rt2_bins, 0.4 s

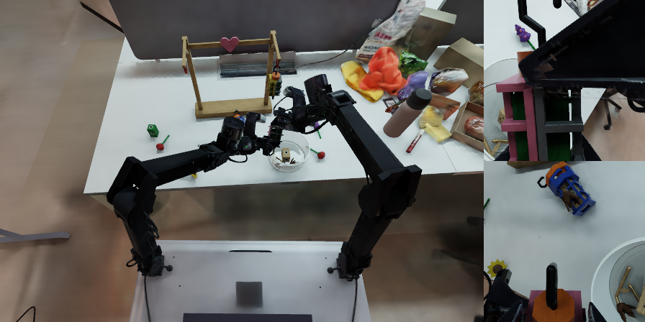R 411 -94 193, 27 59 -76, 15 -81 -57, 43. L 370 -78 156, 37 -84 -40, -57 -55 61, 38. Camera -95 13 865, 48 2 -87, 1 -100 -1

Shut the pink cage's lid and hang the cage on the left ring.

0 139 114 154 128 128 128 127 132 130 128 129 126 129 255
